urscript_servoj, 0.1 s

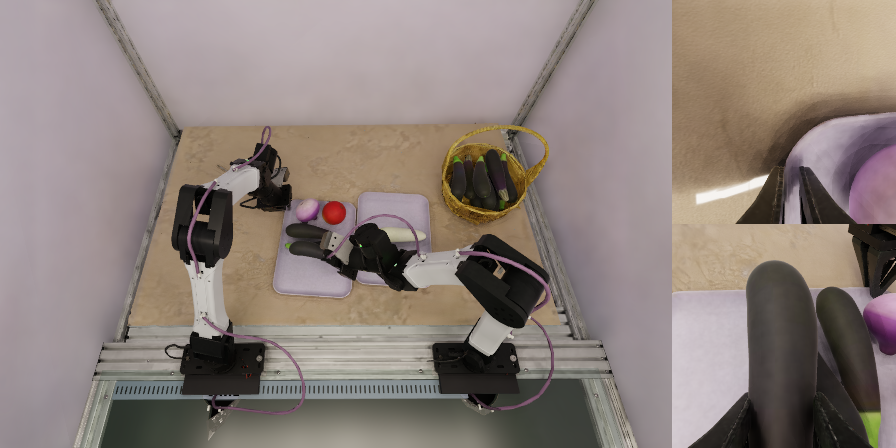R joints 50 98 39 27 -13 -22, 249 53 79, 36 77 -52, 93 -30 20, 29. L joints -11 122 86 -41 15 -9, 434 181 19, 17 -29 -94, -8 -96 28, 11. Camera -158 18 954, 49 1 -87, 0 -100 -1
servoj([0.8798, 1.7029, 0.6753, 0.4630, -0.2197, -0.3778]) # right
rq_move(174) # right
servoj([-0.1954, 2.1365, 1.5097, -0.7137, 0.2645, -0.1628]) # left
rq_move(224) # left

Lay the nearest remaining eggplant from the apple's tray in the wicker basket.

servoj([0.8806, 1.6644, 0.6587, 0.4492, -0.2150, -0.3712]) # right
rq_move(255) # right
servoj([-0.2004, 2.1538, 1.4935, -0.7233, 0.2280, -0.1602]) # left
rq_move(255) # left
